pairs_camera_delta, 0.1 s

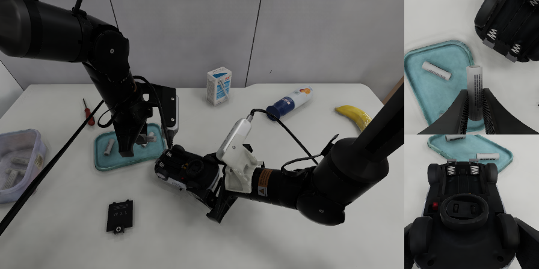R 2 84 457, -76 -1 65, 46 -71 53, 80. L -130 4 470, 3 55 83, 9 83 -55, 13. Camera 465, 1 -66 -75

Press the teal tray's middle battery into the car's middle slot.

R: position x=+0 y=+0 z=+0 grip=-41 | L: position x=+32 y=+12 z=-16 rotation rx=-1.1 ry=+11.3 rz=+17.2 grip=-13
